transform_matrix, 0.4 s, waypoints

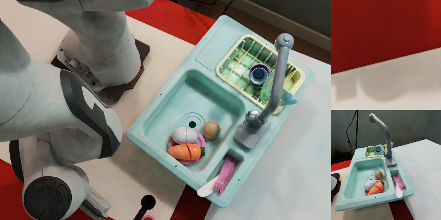R 86 -309 48, -20 8 -98, -96 17 21, 44. Camera 300 -257 828, -14 25 -96, 87 49 0
matrix: -0.180 -0.964 -0.197 0.086 -0.983 0.166 0.084 -0.309 -0.048 0.208 -0.977 0.048; gripper: 0.044

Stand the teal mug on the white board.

matrix: -0.196 -0.962 -0.190 0.085 -0.980 0.186 0.071 -0.311 -0.033 0.201 -0.979 0.037; gripper: 0.041
